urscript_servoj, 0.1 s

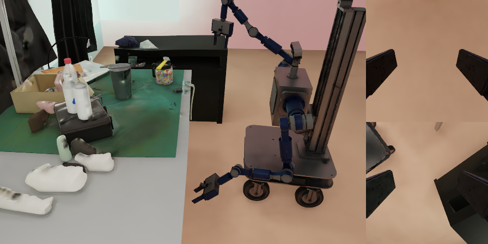R joints 29 75 103 -14 -24 129 -82, 515 -451 163, 4 1 -100, 86 -51 3, 86. L joints -77 -89 102 -93 22 36 -23, 562 408 -505, 73 5 -68, 2 -100 -5, 86. Torso joints 101. Base. Head 0 12. Camera 401 1768 911, 15 -83 -54, -98 -17 0
servoj([0.5026, 1.3122, 1.8048, -0.2494, -0.4106, 2.2535, -1.4313]) # right
rq_move(0) # right
servoj([-1.3416, -1.5599, 1.7732, -1.6279, 0.3798, 0.6313, -0.4012]) # left
rq_move(0) # left
set_torso([0.101])
set_base([0.000, 0.000, 0.0000])
set_head([-0.0002, 0.2014])

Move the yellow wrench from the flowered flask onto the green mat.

servoj([0.4733, 1.3240, 1.9119, -0.2480, -0.5287, 2.2454, -1.4471]) # right
servoj([-1.3534, -1.5769, 1.7523, -1.5463, 0.4049, 0.5618, -0.4136]) # left
set_torso([0.120])
set_base([0.000, 0.000, 0.0002])
